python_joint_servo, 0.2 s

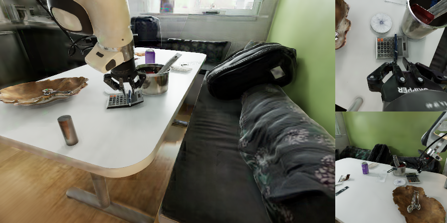R joints -12 27 7 -126 65 161 61, 587 -44 72, 33 31 -89, 77 -63 6, 29. Camera 262 -500 319, 66 55 -51, 65 -76 4
arm.servo_j([-0.210, 0.474, 0.122, -2.194, 1.126, 2.810, 1.063])
arm.gripper.move(0.029)

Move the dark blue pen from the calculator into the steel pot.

arm.servo_j([-0.221, 0.480, 0.132, -2.187, 1.141, 2.813, 1.047])
